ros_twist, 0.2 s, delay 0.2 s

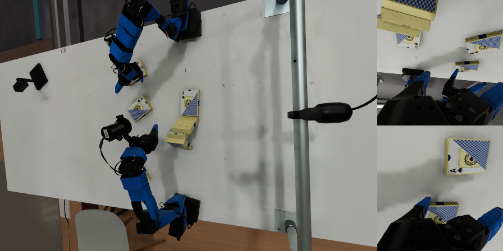R 170 -132 64, 22 23 -95, 78 54 32, 85. L 61 20 152, 11 -56 -82, 97 23 -3, 84. Camera -251 -32 645, 36 7 -93, -93 -1 -36

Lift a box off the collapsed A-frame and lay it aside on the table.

right_twist: {linear: {x: -0.081, y: 0.037, z: 0.006}, angular: {x: 0.14, y: 0.46, z: -1.18}}
right_gripper: {position: 0.085}
left_twist: {linear: {x: -0.152, y: 0.000, z: -0.022}, angular: {x: 0.00, y: 0.00, z: -0.56}}
left_gripper: {position: 0.085}
